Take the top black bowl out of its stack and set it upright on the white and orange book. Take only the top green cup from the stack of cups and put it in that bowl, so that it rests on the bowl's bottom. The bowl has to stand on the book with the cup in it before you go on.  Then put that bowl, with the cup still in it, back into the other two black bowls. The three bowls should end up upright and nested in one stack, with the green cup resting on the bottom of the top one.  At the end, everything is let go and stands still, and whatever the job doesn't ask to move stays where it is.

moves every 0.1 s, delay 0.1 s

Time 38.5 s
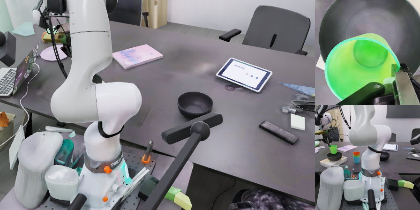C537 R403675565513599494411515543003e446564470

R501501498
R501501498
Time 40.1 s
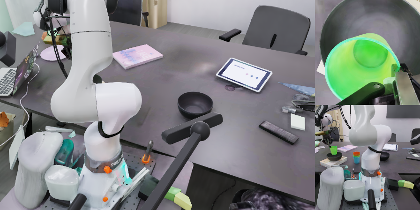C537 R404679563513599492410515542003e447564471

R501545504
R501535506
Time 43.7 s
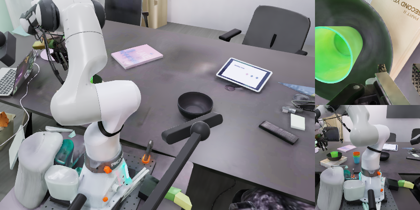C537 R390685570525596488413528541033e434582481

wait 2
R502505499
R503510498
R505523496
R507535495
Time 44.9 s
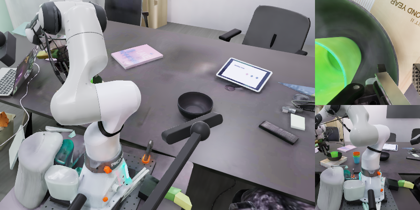C537 R392698567525596485413529541033e434586484

R504503503503499500500
R504503503503499500500
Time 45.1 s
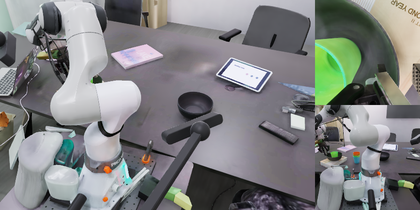C537 R393699567525596485413529541033e434586484

R504503503503499500467
R504503503503499500467
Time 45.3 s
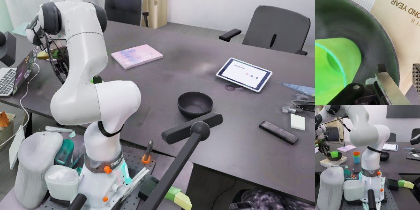C537 R393699567524596485413528541031e434586484

R504502502503499499471
R503501500502499499480
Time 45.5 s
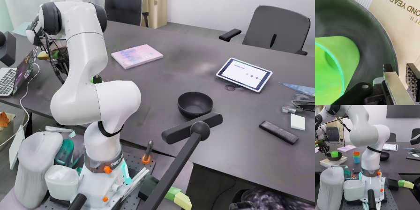C537 R393700568524596486413528541015e434586484

R502498499501499499489
R501497499501499499495
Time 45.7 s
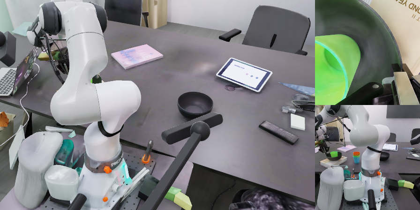C537 R393700568524596487413528541005e434586484

R501491499501500499495
R501484499501500500495
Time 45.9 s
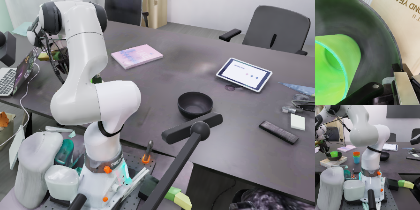C537 R393700568525596487413528541005e434586484

R503468499
R506453498
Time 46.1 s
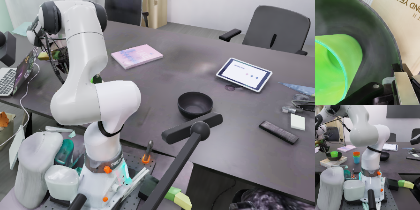C537 R393699569525596488413527541004e435585483

R521443495
R535439491
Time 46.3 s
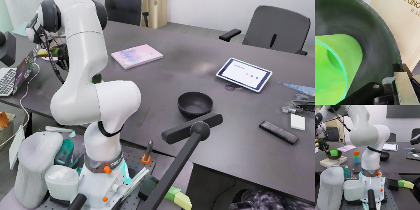C537 R394693570524596490413526542004e435582482

R557446485497499500496
R572455482496499501496
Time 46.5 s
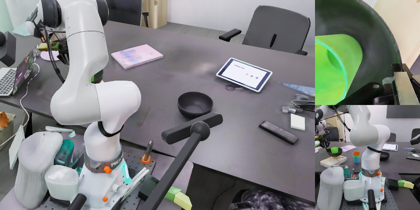C537 R398685571525597492414526543004e438577479

R580465479495498501496
R581470478496498502496
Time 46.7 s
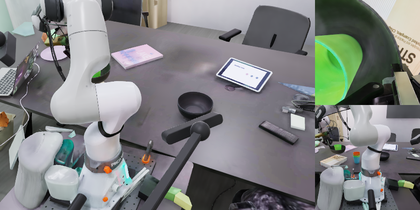C537 R410679570526596491414527543004e443571476

R577473479497498504496
R573474479498498504496
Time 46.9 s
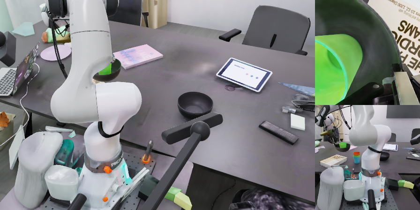C537 R423675569527596490415529543004e448566473

R572475479498498505496
R572477479499497504496
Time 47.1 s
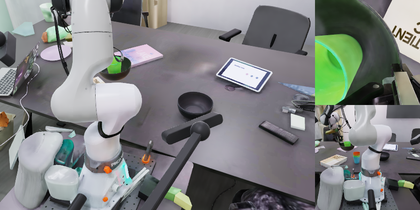C537 R436672567527596489415529543004e452561469

R572481478499497505496
R572484478499497505496
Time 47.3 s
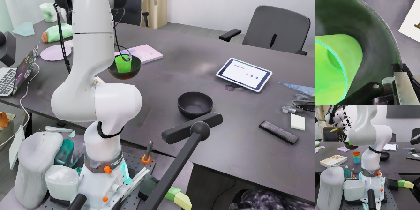C537 R448670565526596489415528543004e456557465

R570490476499497505496
R569494476500497504496
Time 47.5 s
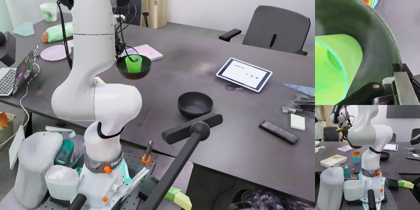C537 R461669562526596489414528543004e460555461

R567499474500497504496
R567503474500497504496
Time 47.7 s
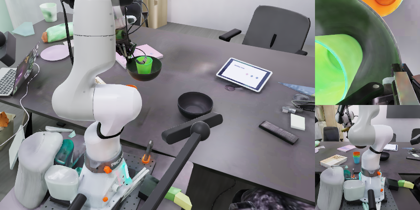C537 R473669558525596489414528543004e463552458

R566507473500497504496
R567510473500497504496
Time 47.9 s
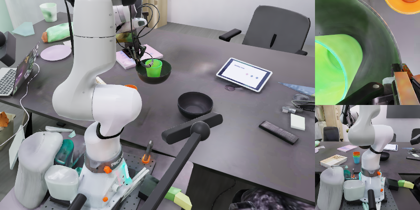C537 R484670554524596488414527544004e465551456

R566513473501497503496
R566514473501496503496
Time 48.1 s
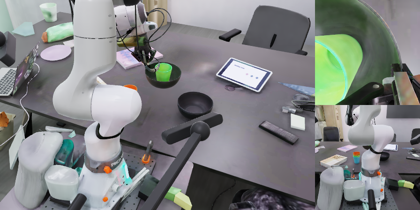C537 R496673549523597488414526544004e468550454

R567514474501496502496
R568514475501496502496
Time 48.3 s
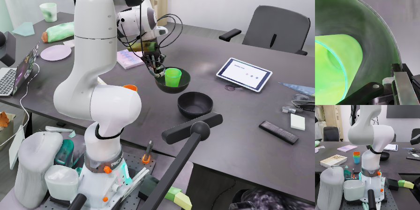C537 R506677544522597489414525544004e471550453

R563511479500496501496
R558510483500496501496
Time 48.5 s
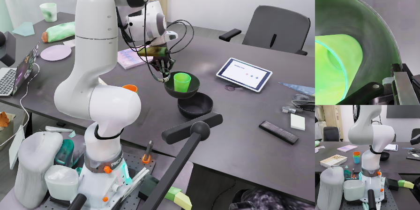C537 R517680539521597489414524545004e473550452

R543507491500496501496
R531506498500496500496
